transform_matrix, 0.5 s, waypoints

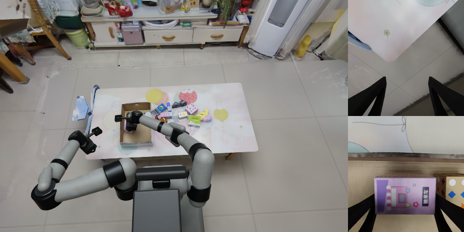R 441 240 61, -1 37 -93, 100 3 -1, 72. L 250 431 198, 1 1 -100, -71 -70 -1, 59. Camera -135 -43 1296, 46 -2 -89, -5 -100 -1
right matrix: -0.023 1.000 -0.015 0.441 0.930 0.027 0.366 0.240 0.366 -0.005 -0.931 0.061; gripper: 0.072
left matrix: 0.701 -0.714 0.005 0.250 -0.714 -0.700 0.010 0.431 -0.004 -0.011 -1.000 0.198; gripper: 0.059

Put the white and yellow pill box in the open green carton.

right matrix: -0.025 1.000 -0.008 0.443 0.929 0.027 0.370 0.242 0.370 0.002 -0.929 0.062; gripper: 0.080
left matrix: 0.700 -0.714 0.007 0.250 -0.714 -0.700 0.011 0.431 -0.004 -0.013 -1.000 0.198; gripper: 0.060
